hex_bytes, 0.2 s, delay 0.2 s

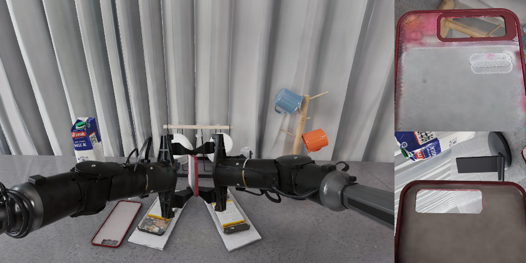R -6 289 452, -82 27 50, 4 90 -43, 75. L -17 278 429, 68 32 67, -2 -89 45, 76. Camera 476, 0 39 92, 100 0 0

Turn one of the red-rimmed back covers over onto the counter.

8008008008008008000048008008008008008004CC
